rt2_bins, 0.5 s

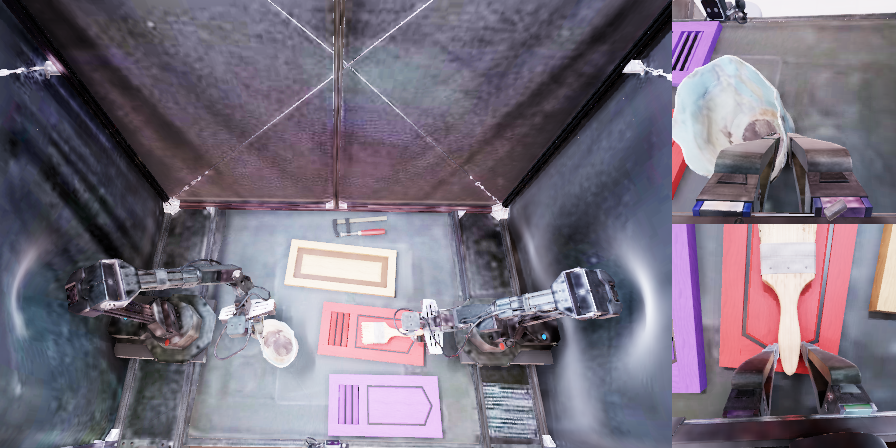R -5 -242 35, -1 42 -91, 100 3 0, 27. L -30 217 103, -60 -22 -77, -15 98 -16, 5. Camera -217 4 1241, 43 0 -90, 1 -100 1

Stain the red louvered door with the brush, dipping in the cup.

0 128 128 128 128 128 129 70 128 128 128 128 128 128 119
